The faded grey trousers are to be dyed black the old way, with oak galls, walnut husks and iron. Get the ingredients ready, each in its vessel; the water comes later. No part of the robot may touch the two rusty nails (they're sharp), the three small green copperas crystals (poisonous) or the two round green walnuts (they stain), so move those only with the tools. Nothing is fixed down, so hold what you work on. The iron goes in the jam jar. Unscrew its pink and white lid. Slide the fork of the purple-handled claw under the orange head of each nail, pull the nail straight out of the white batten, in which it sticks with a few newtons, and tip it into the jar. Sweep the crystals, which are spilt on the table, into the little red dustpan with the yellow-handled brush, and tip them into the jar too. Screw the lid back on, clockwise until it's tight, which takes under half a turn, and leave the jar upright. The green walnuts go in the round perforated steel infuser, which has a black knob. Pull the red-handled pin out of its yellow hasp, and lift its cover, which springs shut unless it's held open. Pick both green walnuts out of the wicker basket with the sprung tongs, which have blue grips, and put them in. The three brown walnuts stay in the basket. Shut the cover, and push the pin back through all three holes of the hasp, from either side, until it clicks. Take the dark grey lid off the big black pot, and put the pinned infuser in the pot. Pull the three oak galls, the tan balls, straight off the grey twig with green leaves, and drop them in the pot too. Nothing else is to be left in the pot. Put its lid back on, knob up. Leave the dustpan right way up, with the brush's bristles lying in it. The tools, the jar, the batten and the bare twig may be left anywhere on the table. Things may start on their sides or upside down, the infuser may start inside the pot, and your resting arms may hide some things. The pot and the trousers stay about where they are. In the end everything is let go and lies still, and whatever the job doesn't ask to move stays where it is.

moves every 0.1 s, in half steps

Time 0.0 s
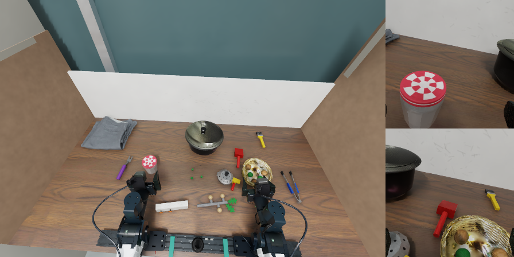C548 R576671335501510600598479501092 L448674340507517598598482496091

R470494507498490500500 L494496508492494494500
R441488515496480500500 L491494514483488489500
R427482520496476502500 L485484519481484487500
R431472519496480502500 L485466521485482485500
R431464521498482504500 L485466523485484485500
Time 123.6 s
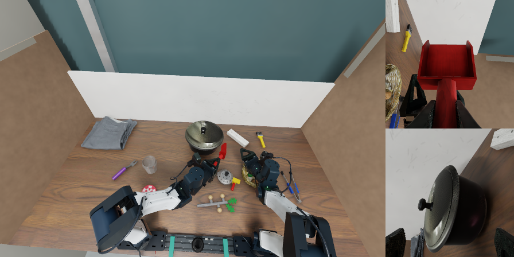C548 R571674370473525593547588490068 L533660349570505571501400505016

R548526542498484462500
R548524540498486464500
R550522542498486464493
R554524543498488462493
R556522543498490464500
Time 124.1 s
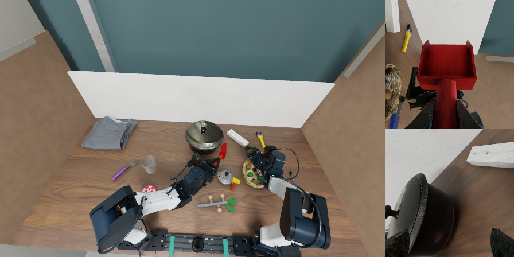C548 R583681379473536590565575489062 L533660349570505571501400505016

R558526543498490462500
R560528543496490460500
R560528541496492462500
R562526541496492462494
R566528543496494460494
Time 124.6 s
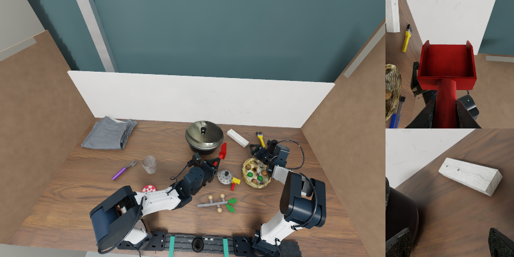C548 R595687388478545586580559490058 L533660349570505571501400505016

R570530543494496460500
R572534544494496458500
R576536544492496458500
R572534540492496460500
R572536538492494460495
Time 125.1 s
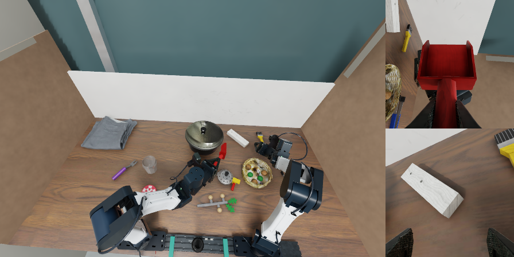C548 R607694397486554583592539491056 L533660349570505571501400505016

R572536540492494458495
R568534539492494462500
R568536535490494462500
R564532533490494464500
R560530529492496468500
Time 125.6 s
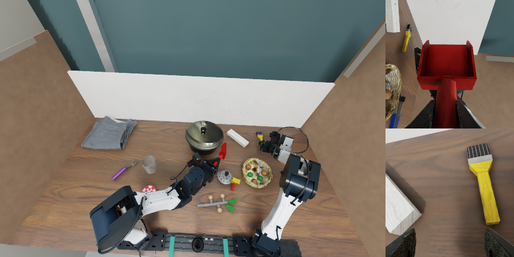C548 R619700406494560580598518494053 L533660349570505571501400505016

R551526523493496472500
R537520512493498482500
R531514512495498484500
R527508515497498486500
R525508517497498486500
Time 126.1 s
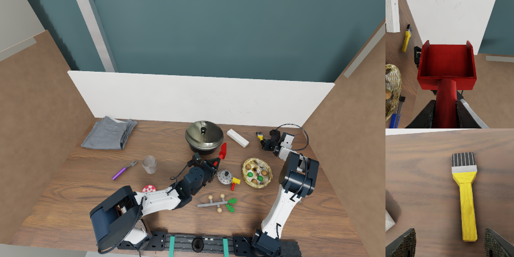C548 R624701410498561579600506498053 L533660349570505571501400505016

R523512513495500488500
R521512511496500490500
R519512511496500490500
R519510511496498490500
R516510509496500492500
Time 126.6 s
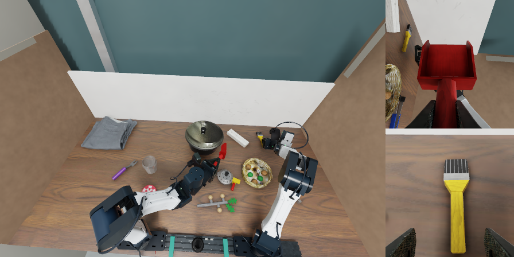C548 R627701413500561579600500500053 L533660349570505571501400505016

R512510505496500494500
R510512499496502496500
R508512498
R508512498
R506512498
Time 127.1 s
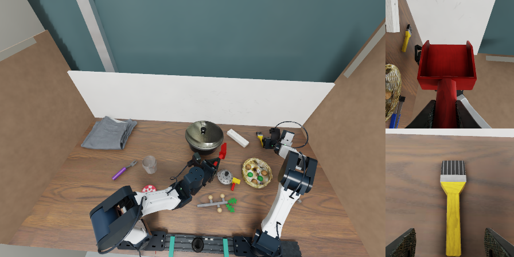C548 R627702414501562579600498500053 L533660349570504571501400505016

R506510498
R504504500
hold
hold
hold
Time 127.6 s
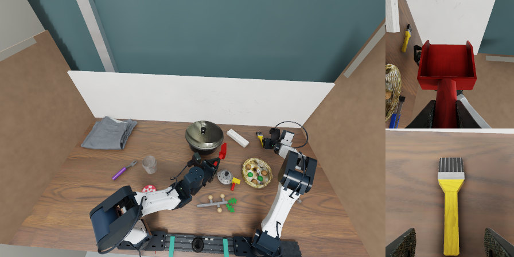C548 R628703414502563578600498499053 L533660349570504571501400505016

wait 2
R489518517500498502500
R478536535
R480552539
R482552537
R483530529
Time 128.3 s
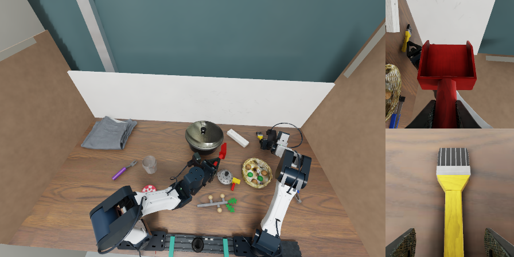C548 R627712418501564577600498500053 L533660349570504571501400505016

R489514527
R491508528506500502500
R489506525
R487514519
R485514519
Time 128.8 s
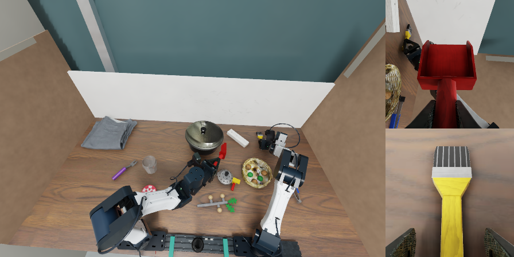C548 R628716421501564577600498500053 L533660349570504571501400505016

R485510521
R485506517
R491500510
R498498506
R504498504502502500500
R504498502
R498498504
R498498504
R498498504
R498498504
R498498504
R498498504
R498498504
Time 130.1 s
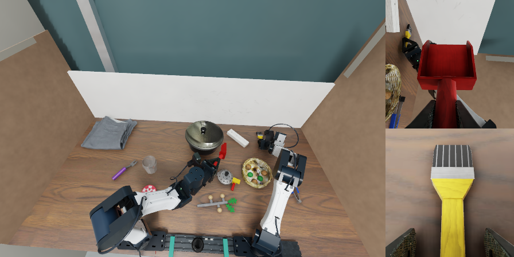C548 R628717422501563577600498500053 L533660349570504571501400505016

hold
hold
hold
R498500500500500500460
R498500500500500500460
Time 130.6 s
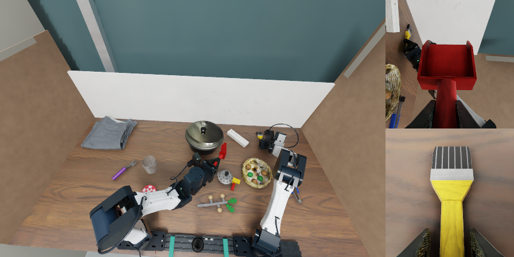C548 R628717423502563578600498500024 L533660349570504571501400505016

R500500500500500500476
R500500498500500500490
R500500498500500500490
R498500500500500500490
R498470500 L492508494506506506490
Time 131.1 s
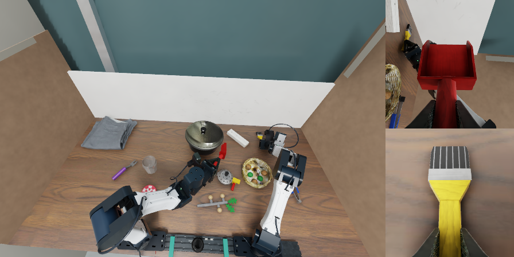C548 R628717423502563578600498500016 L533660349570504571501400505016

R498440500502500500490 L483516489513510513490
R500410500504500498490 L475526483517516521490
R500404500506500498490 L477538483513514523490
R492382496506506498490 L475542483513516525490
R483366489504510500490 L473542483515518525490
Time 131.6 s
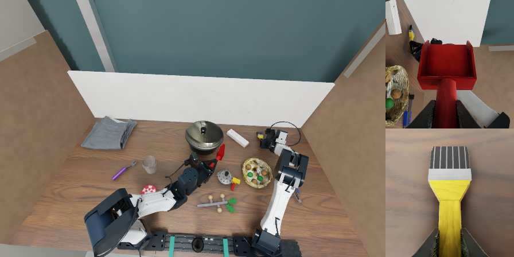C548 R627712420502567574600500498017 L529661348574504567509400496016

R475354483502514500490 L467544484519520527490
R475374487504510500490 L477538483515518523490
R467394480500510502490 L477542481515518525490
R460410468492512506490 L473542481517520527490
R454404462490514508490 L465548482519520529490
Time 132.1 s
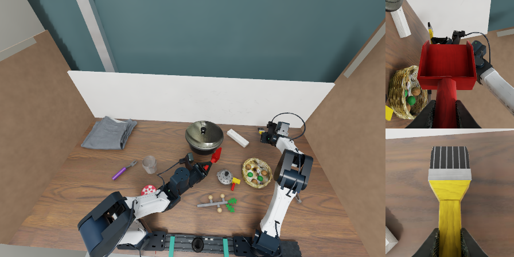C548 R621697416504572569600503491017 L523665347579507561521403485016

R467406478500512504490 L477540483517518523490
R467396480502512502490 L477542479517518525490
R462398470498512504490 L473546479517520527490
R454390466496514506490 L463554480518520531490
R469392486506510502490 L477546481513518525490
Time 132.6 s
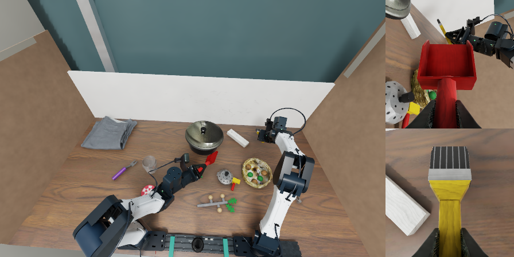C548 R613688410504579562598508484017 L517669346582511556531409472016

R459402484502510504490 L477546477515520525490
R446422471490512508490 L471548475517522527490
R440436467489512511490 L467550478515520527490
R436428469493514510490 L469550476517522527490
R438422461495518510490 L469548474519524527490
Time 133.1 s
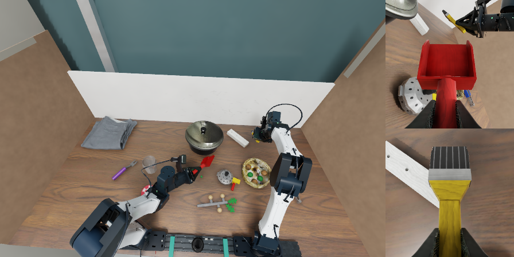C548 R601684403501587549596513476017 L510674346585517550540418459016

R438418457495520510490 L469550474519524529490
R436420455495522510490 L469550472519526529490
R434426455493524510490 L469546472521526527490
R436436455493524510490 L469544472521526527490
R436442453491524510490 L471538475523526527490
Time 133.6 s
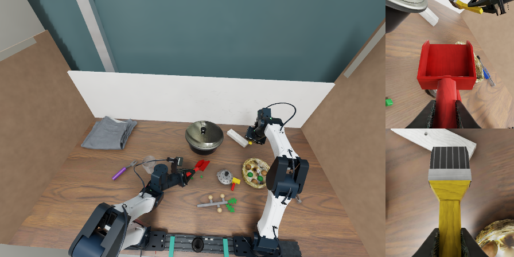C548 R587679393499593536592516463017 L503680345586525543548431446016

R435444449491526510490 L473530479525526525490
R438444453493524510490 L475522485527524523490
R438438453495524512490 L477520485527524521490
R437432449497524516490 L477520485527524521490
R435430447497524518490 L475520485527524521490
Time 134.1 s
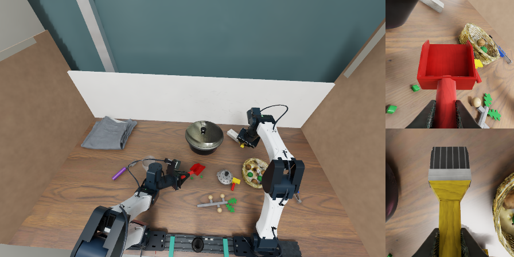C548 R574676383495597523584516449017 L497685343586534538551445434016

R446434459501520516490 L483512489523522517490
R442452455495518516490 L482512491525522517490
R437470447489518517490 L478516493525522519490
R431478441485518517490 L472522493525520521490
R427480438483520519490 L474522495527522521490
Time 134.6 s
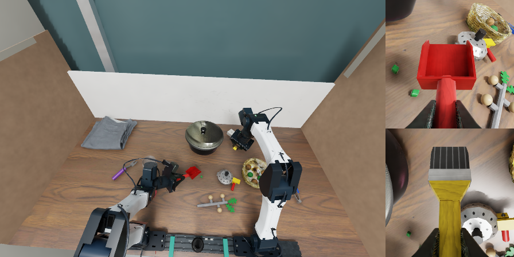C548 R561674375490598514577517438017 L491689342584542535551459425016

R426482432479522521490 L474522495527522521490
R424486430477522521490 L474524495525522521490
R422490428477522521490 L474524493525522521490
R422492428477522521490 L474522493527524521490
R422492426475524521490 L474522493527524521490
